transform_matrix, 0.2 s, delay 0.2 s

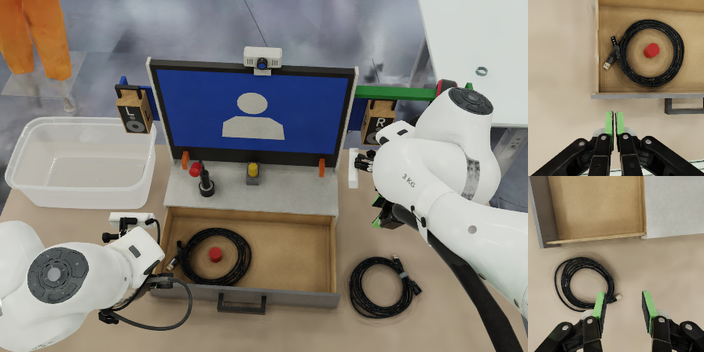R 534 -274 166, 1 21 -98, 99 -10 -2, 41. L 379 172 146, 38 -10 -92, 0 -99 11, 2. Camera 24 -54 1009, 58 2 -82, 3 -100 0
right matrix: 0.101 0.995 0.006 0.534 0.972 -0.100 0.214 -0.274 0.214 -0.015 -0.977 0.166; gripper: 0.041
left matrix: 0.927 -0.003 0.376 0.379 0.037 -0.994 -0.099 0.172 0.374 0.106 -0.921 0.146; gripper: 0.002

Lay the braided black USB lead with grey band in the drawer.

right matrix: 0.108 0.994 0.007 0.517 0.989 -0.108 0.103 -0.292 0.103 -0.004 -0.995 0.124
left matrix: 0.901 -0.142 0.411 0.364 -0.096 -0.987 -0.130 0.184 0.424 0.078 -0.902 0.144; gripper: 0.001
